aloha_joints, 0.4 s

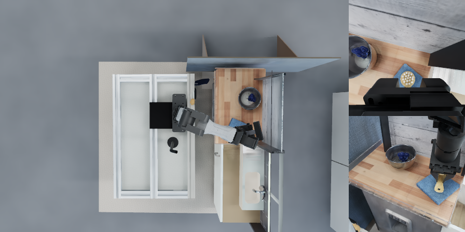R joints -21 95 56 -32 -14 -32, 304 -95 35, 39 11 -91, 25 -97 -1, 13. Camera 14 52 1983, -2 -3 -100, 100 1 -2
[-0.359, 1.662, 0.983, -0.555, -0.244, -0.566, 0.18]

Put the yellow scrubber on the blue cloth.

[-0.368, 1.679, 0.956, -0.526, -0.268, -0.579, 0.00]
